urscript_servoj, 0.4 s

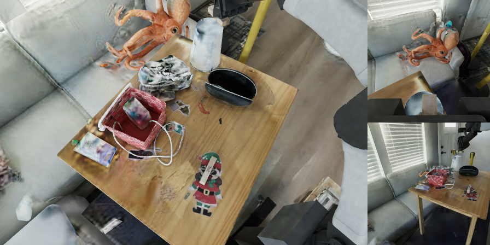R joints -18 130 128 -33 -5 -3, 583 -182 191, 81 -18 -56, -22 -98 0, 23. Camera 255 230 545, 34 -30 -89, -65 -76 1
servoj([-0.3217, 2.2636, 2.2399, -0.5794, -0.0829, -0.0540])
rq_move(176)

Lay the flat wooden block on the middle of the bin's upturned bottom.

servoj([-0.2943, 2.3352, 2.3104, -0.5752, -0.0110, -0.0018])
rq_move(180)
